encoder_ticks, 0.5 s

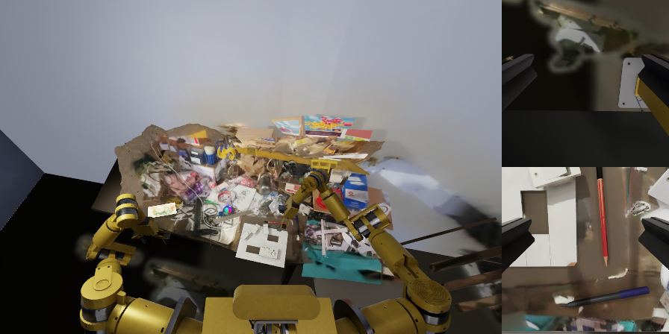R joints -31 77 59 -65 44 104 -36, 496 -117 68, 5 23 -97, 98 -21 0, 91. L joints 33 49 -62 -114 -77 135 -69, 354 487 118, 1 1 -100, -1 -100 -1, 91. Camera -103 50 1198, 66 -1 -75, 0 -100 1
1700,2926,2720,1306,2553,3232,1634,91,2424,2605,1345,747,1169,3584,1264,91

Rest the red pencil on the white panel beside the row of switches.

1724,2944,2721,1432,2540,3171,1504,91,2424,2605,1345,747,1169,3584,1264,91
